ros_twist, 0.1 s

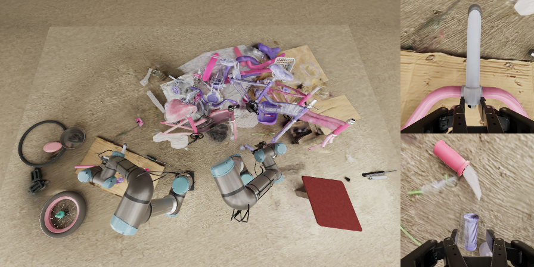R 251 -374 67, 13 15 -98, -77 64 0, 54. L 164 745 76, 27 -10 -96, -35 -94 0, 27. Camera 94 113 1248, 25 -3 -97, -3 -100 2

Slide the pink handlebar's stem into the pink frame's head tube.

right_twist: {linear: {x: 0.000, y: 0.000, z: 0.000}, angular: {x: 0.00, y: 0.00, z: 0.00}}
right_gripper: {position: 0.054}
left_twist: {linear: {x: 0.000, y: 0.000, z: 0.056}, angular: {x: 0.00, y: 0.00, z: 0.00}}
left_gripper: {position: 0.000}
